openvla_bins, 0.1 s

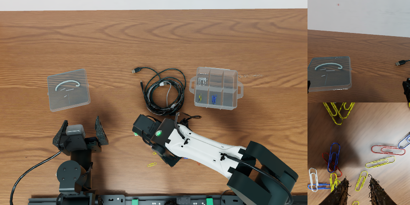R 46 166 856, 5 35 93, 68 67 -29, 17. L -213 59 763, -10 -88 46, 99 -12 -2, 86. Camera 897, -3 -34 -94

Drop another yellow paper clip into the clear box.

127 130 129 128 130 132 53 128 128 128 128 128 128 253
